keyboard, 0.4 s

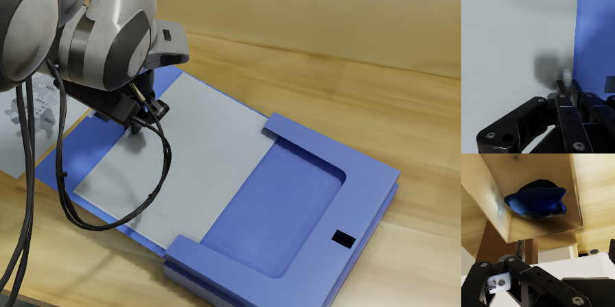R 444 578 215, 23 89 38, -84 -1 54, 87. L -159 877 718, -7 100 4, -84 -8 53, 9. Camera 954, 0 80 60, 100 0 0

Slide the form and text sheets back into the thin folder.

L> d52 f6 s33 x9
